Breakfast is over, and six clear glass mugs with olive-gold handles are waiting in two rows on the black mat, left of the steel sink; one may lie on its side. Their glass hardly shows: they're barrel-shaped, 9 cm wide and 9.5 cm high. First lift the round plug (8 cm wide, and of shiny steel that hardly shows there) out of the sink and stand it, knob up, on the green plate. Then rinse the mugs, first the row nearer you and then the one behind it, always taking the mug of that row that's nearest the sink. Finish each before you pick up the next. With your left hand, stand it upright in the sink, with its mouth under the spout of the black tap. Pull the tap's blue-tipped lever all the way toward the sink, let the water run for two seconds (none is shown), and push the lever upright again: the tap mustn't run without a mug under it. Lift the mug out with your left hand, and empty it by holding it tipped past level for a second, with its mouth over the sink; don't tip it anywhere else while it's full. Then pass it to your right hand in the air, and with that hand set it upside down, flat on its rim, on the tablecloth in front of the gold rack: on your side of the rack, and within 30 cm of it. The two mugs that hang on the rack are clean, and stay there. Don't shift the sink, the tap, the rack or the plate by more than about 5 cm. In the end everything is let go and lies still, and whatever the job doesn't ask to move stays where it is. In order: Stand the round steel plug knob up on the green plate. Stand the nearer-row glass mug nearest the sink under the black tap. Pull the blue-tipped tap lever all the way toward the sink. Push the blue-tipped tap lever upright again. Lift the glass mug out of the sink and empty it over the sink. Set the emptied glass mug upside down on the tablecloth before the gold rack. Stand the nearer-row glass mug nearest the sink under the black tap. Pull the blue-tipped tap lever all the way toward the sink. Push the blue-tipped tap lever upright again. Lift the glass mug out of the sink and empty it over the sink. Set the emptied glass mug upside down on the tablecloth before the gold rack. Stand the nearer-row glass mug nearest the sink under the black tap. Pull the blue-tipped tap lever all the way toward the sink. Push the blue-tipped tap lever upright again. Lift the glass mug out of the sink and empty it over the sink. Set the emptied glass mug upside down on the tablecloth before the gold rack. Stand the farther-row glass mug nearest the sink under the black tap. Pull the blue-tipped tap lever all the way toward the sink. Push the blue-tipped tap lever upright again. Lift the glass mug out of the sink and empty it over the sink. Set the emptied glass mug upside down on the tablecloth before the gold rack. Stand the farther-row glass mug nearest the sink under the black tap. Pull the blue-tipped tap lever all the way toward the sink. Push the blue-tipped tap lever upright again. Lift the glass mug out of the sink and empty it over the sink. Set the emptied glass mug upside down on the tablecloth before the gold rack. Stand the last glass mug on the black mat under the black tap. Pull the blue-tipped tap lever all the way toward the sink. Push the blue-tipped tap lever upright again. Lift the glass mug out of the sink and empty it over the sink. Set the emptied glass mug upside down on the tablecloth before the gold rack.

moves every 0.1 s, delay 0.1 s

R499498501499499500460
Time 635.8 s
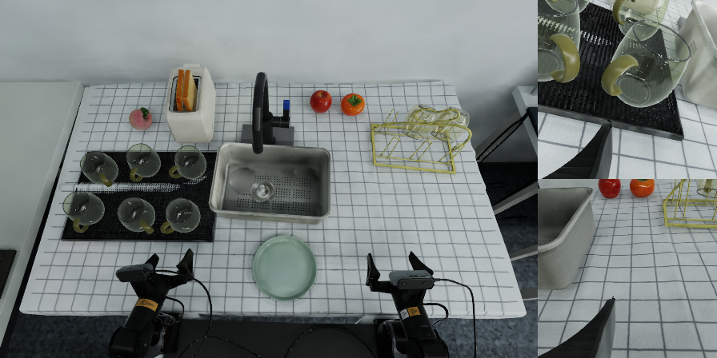C565 R567705289491537593600502509100 L432707288513547587594467503100

R498497503498498499460
R495492507496497500460
R492485512495496501480
R485478520494494502493
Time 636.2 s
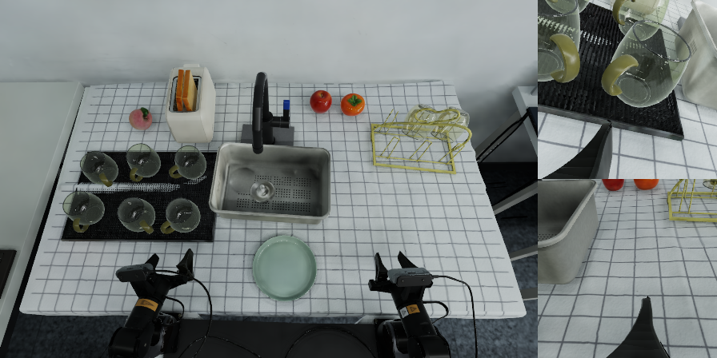C565 R565706289489541590599503511049 L432707288513547587594467503100

R479475526493492502500
R482479522495494502500
R479481524495495502500
R475483526494495502500
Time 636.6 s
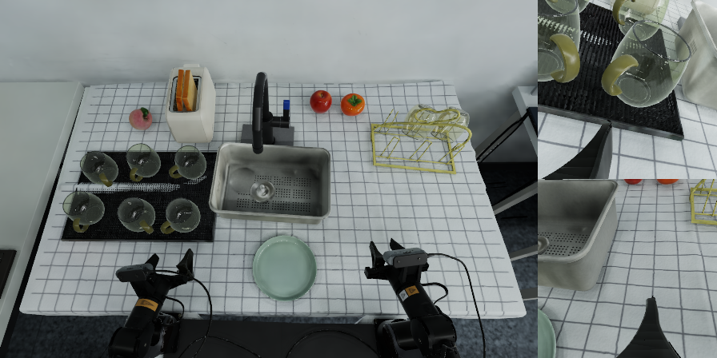C565 R560699296480549585598506519046 L432707288513547587594467503100

R473483528493495502500
R471483529494496501500
R469485530494496501500
R467487530493496501500
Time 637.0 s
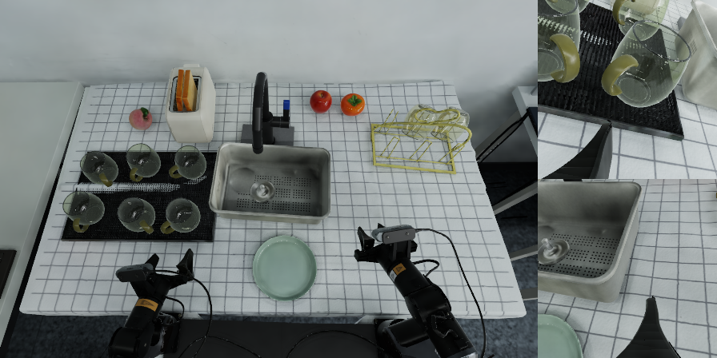C565 R551695304474555579596511524046 L432707288513547587594467503100

R477492521495497499500
R476495520495498499500
R473497521494498499500
R467496526493498499500
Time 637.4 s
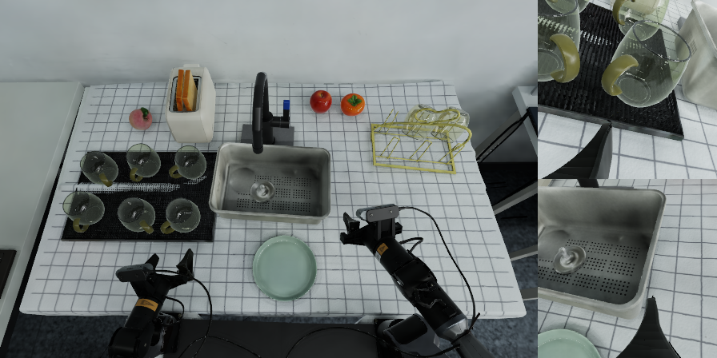C565 R542691312471560574595514526046 L432707288513547587594467503100

R476497519495498499500
R475500519496499498500
R472503521495499498500
R467503526494500498500
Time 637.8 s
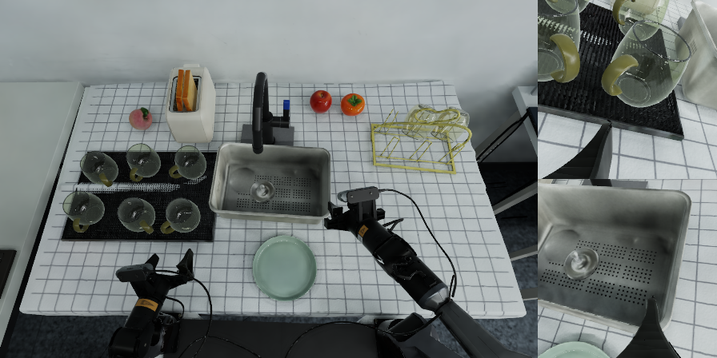C565 R533691319470565569595515527046 L432707288513547587594467503100

R477503519496500498500
R477508518495500497500
R474513520494500497500
R469516524493500497500
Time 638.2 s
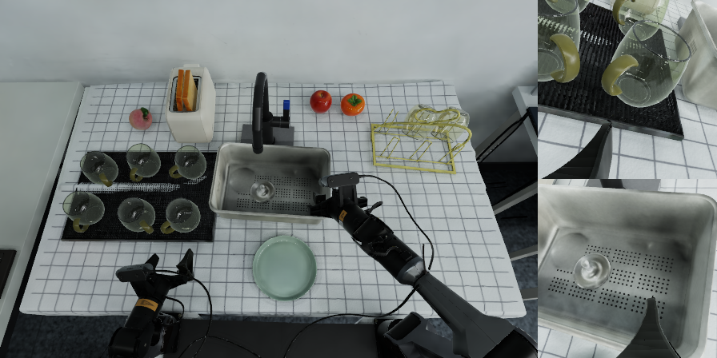C565 R525693326470570565595516526046 L432707288513547587594467503100

R478511516496500497500
R479516514495501497500
R477521515494501496500
R472527518493501495500
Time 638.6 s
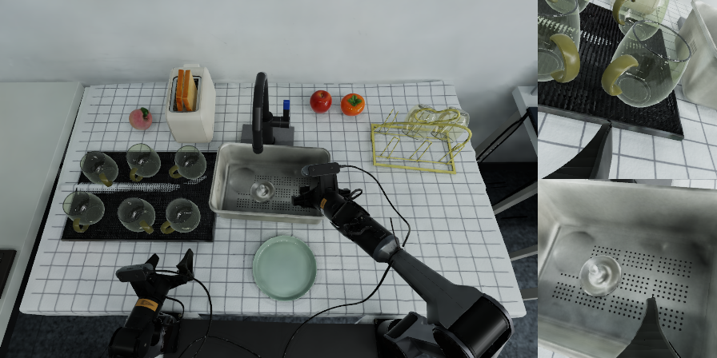C565 R516697332472574561596515525046 L432707288513547587594467503100

R481520512495501496500
R480520510495501495500
R477523510495501494500
R471528511494501493500
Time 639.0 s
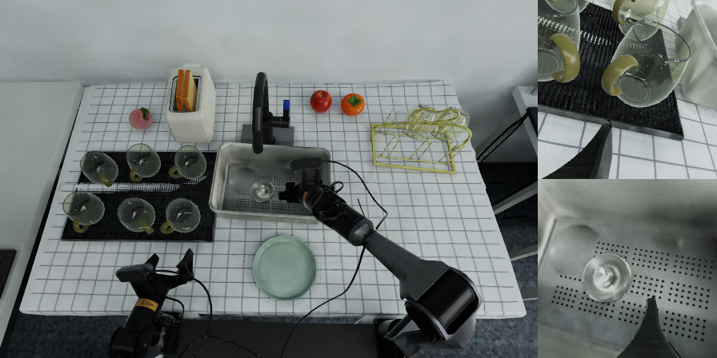C565 R509705337476579556596513523046 L432707288513547587594467503100

R468528509494501492500
R468523507495502493500
R471518505496502493500
R479513503497501495500
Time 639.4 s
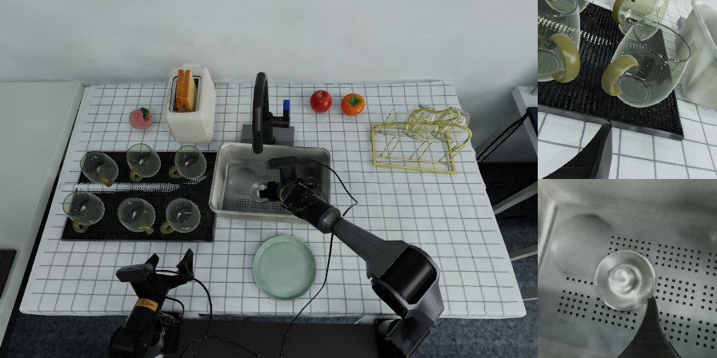C565 R498713340482584550597508521046 L432707288513547587594467503100

R484510502498501495500
R486507501498501496500
R486506500499501496500
R488505500499500496500
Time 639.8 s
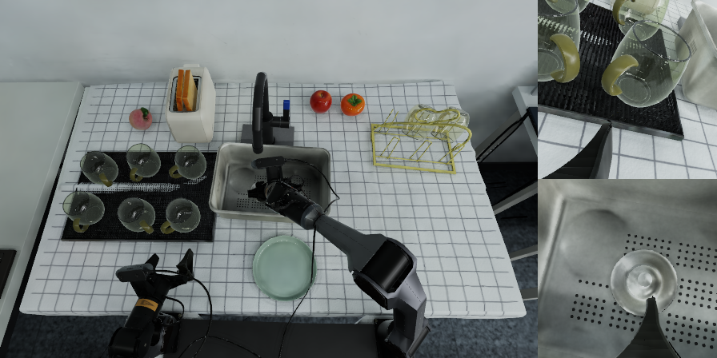C565 R491716340486586548598505520046 L432707288513547587594467503100

R491505500499500497500
R493504501499500497500
R493503501
R492503500
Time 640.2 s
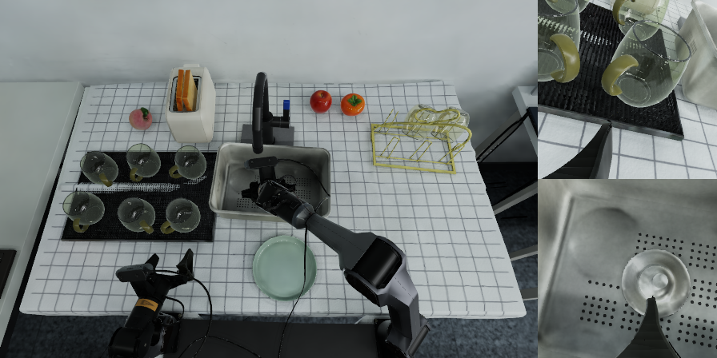C565 R488717340487587548598504519046 L432707288513547587594467503100

R492503499500501497500
R495503499
R498503499
R501502501
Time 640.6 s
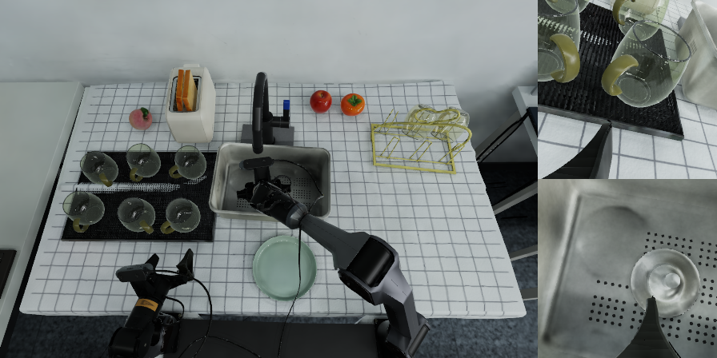C565 R485717340489587547598502519046 L432707288513547587594467503100

R501501502
R501501502
R501502502
R501502501
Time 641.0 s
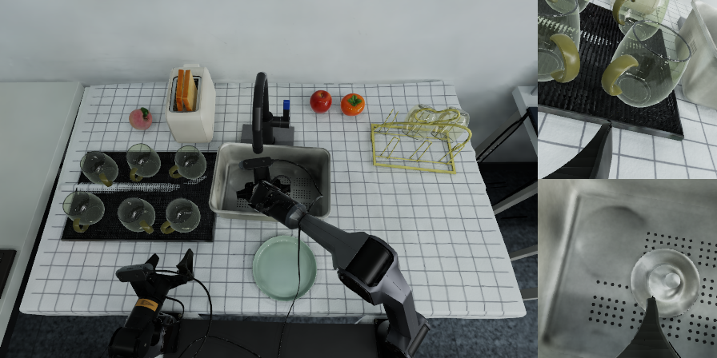C565 R485717340489587547598502519046 L432707288513547587594467503100

hold
hold
hold
hold
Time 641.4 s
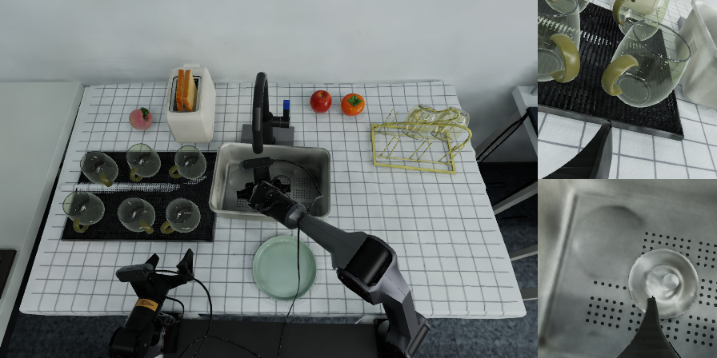C565 R486718340490588547598501519046 L432707288513547587594467503100

R499504503
R498509505
R497520511
R496528516
R495529518
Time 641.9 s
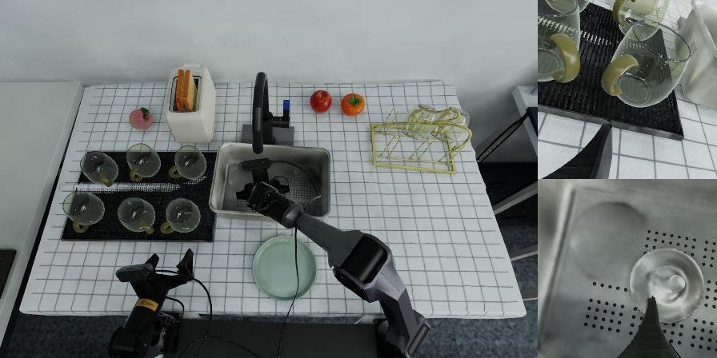C565 R485722341491588547598500519046 L432707288513547587594467503100

R497526519
R498517515
R498510512501500503500
R498503509501500503500
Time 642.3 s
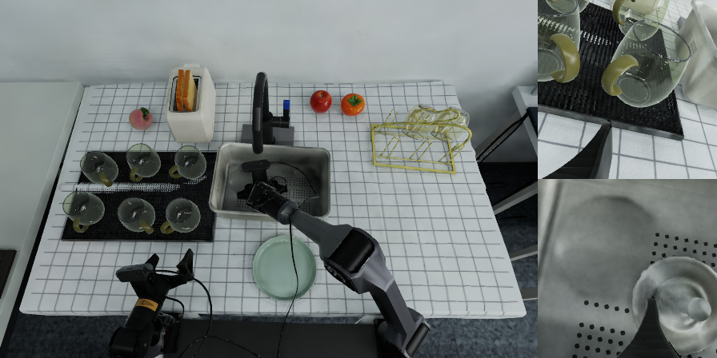C565 R484731345492588546598499519046 L432707288513547587594467503100

R498499507
R499498505501500502460
R499499504501500502460
R500499504500500502470
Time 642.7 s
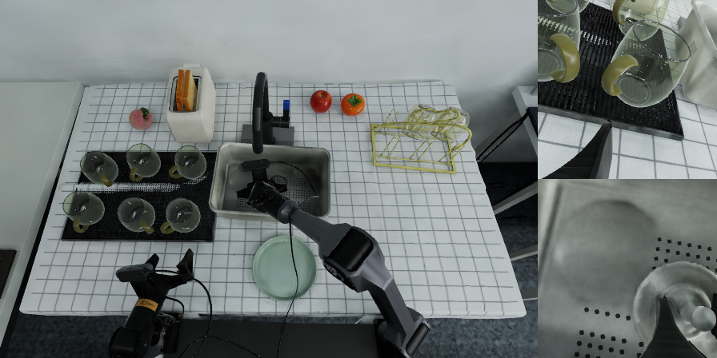C565 R484732346491588547598500519021 L432707288513547587594467503100

R500499504500500502488
R500499503500500501488
R499499502500500501488
R500497500 L500499500
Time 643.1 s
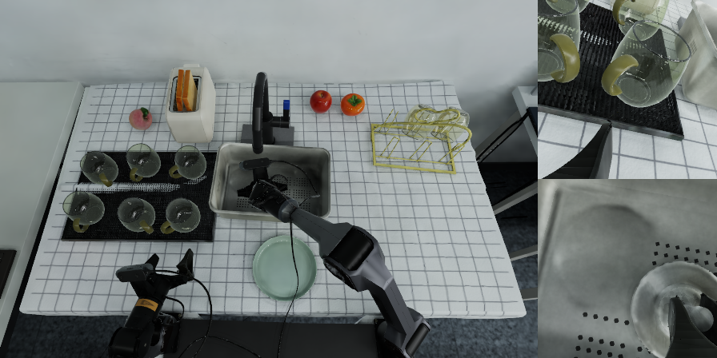C565 R484732347491588547598501518013 L432707288513547587594467503100

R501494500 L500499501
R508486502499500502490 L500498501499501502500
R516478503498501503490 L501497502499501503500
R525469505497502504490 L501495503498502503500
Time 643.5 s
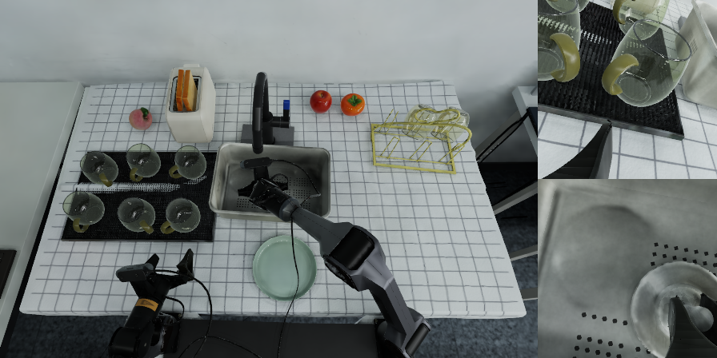C565 R485731348490588546598502518013 L432707288513547587595468503100

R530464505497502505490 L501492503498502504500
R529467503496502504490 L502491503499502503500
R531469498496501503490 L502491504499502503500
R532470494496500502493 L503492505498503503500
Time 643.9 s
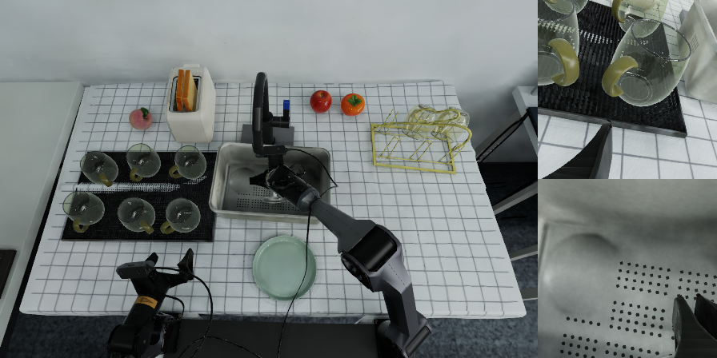C565 R494720351485588544598509515004 L432707288513550586596472502100

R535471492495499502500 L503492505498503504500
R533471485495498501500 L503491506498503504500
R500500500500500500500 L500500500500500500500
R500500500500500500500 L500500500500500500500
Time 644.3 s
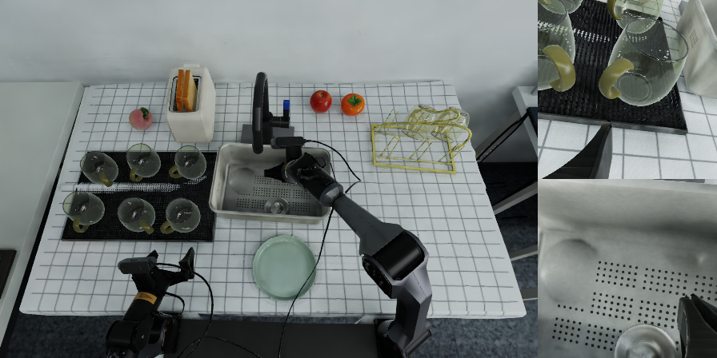C565 R503710350482589542598513515000 L432706289513554583597476500100

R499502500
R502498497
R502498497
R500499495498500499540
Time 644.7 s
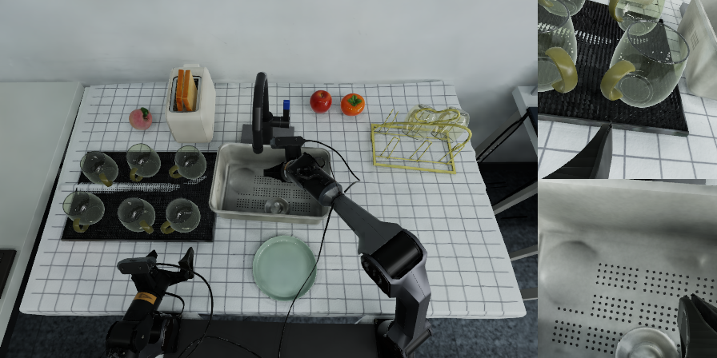C565 R502711350482589542598513515000 L432706289513553584597476501100

R499501492497501499540
R496505485494503497533
R493509479491505496513
R491513473489507495500
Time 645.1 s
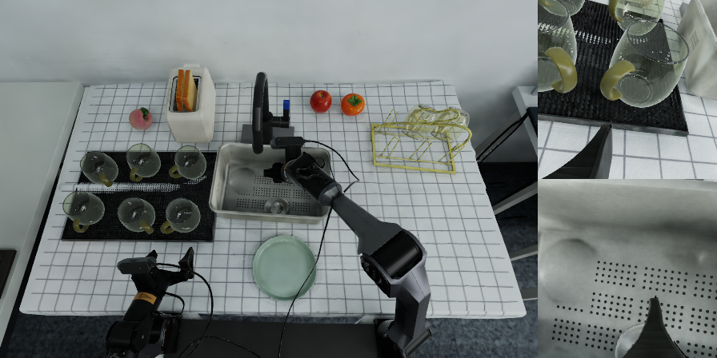C565 R502712349483590541598513513043 L432706289513553584597476500100

R491514472488507494500
R493513474489507494500
R496509481492505495500
R498508483493504495500
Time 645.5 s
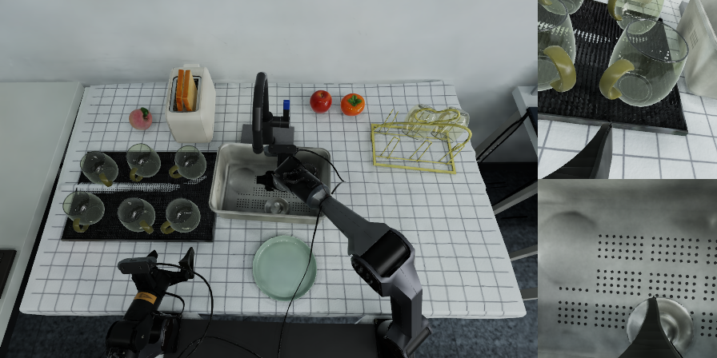C565 R499715342490594532599509505044 L432706289513553584597476500100

R498507485494504496500
R498507485494504496500
R498506485495503496500
R498506485495503496500
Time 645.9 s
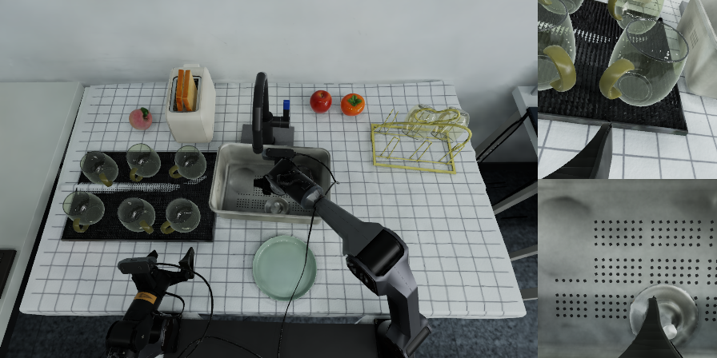C565 R498717339493596527600507500044 L432706289513554583597476500100

R499504488496502497500
R499504489496502497500
R499505488496502497500
R499504489496502497500
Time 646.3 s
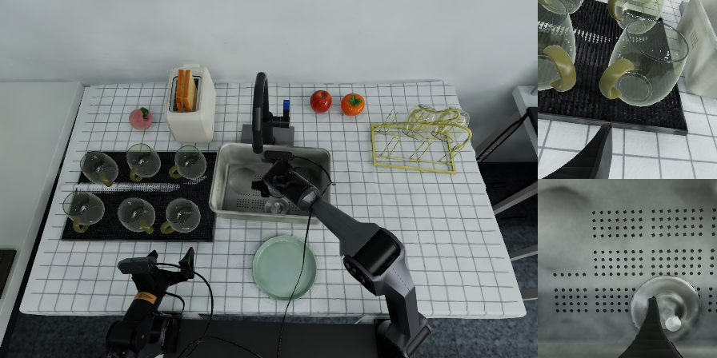C565 R497718337495597525600505498044 L432706289513554583597476500100

R499503491497501498500
R500502493497501498500
R500502493
R500502493
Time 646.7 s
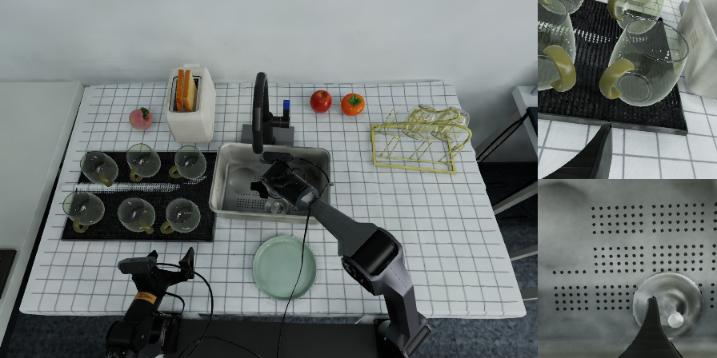C565 R496718337496597524600505497044 L432706289513554583597476500100

R501502493
R500502494
R500501497
hold
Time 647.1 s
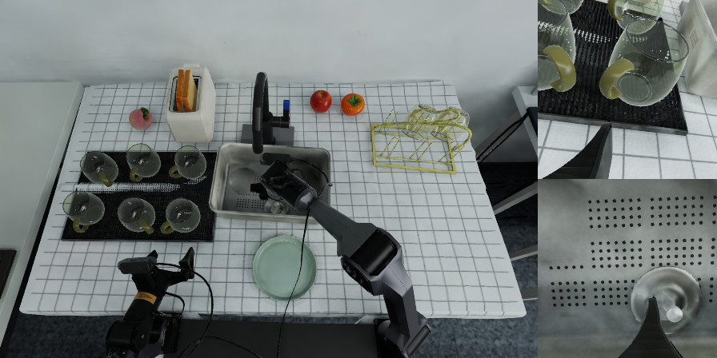C565 R496719335497597522600503496044 L432706289513554583597476500100

hold
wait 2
R500504498499500500500
R500509495497499500500
R500518491493499500500
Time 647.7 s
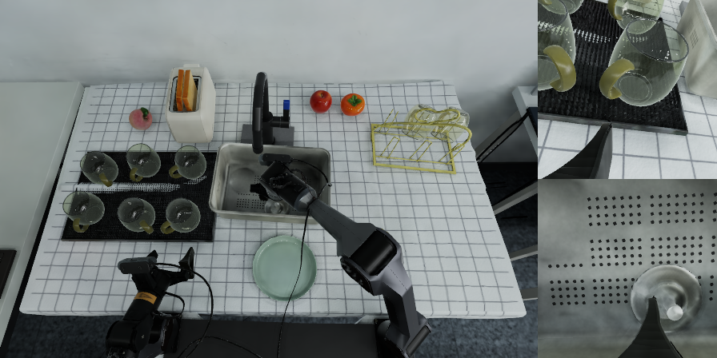C565 R496719335498598521600503496044 L432706289513554583597476500100

R501527487490499500500
R503531488490499500500
R504530492492499500500
R504523497495500500500
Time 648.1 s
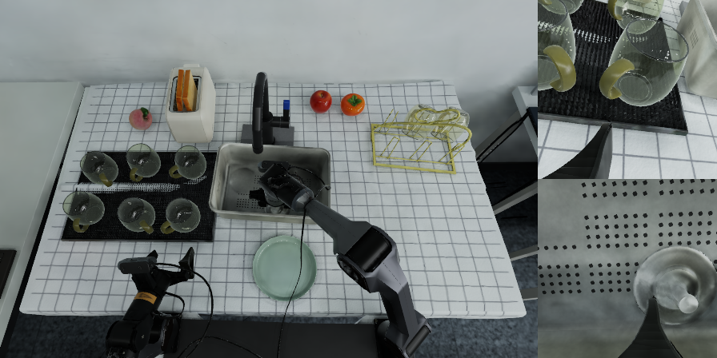C565 R495726330497599512600503496044 L432706289513554583597476500100

R502516500
R502510502
R502506502
R503504502500499501460
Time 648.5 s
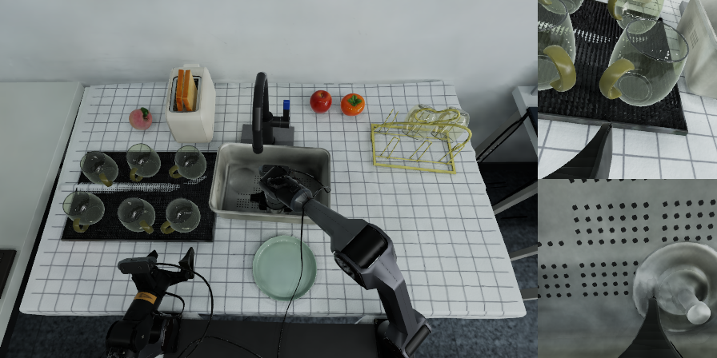C565 R495730329497600509600503495044 L432706289513554583597476500100

R503503502500499500460
R503503502500499500471
R503502502500500500487
R503502502500500500487
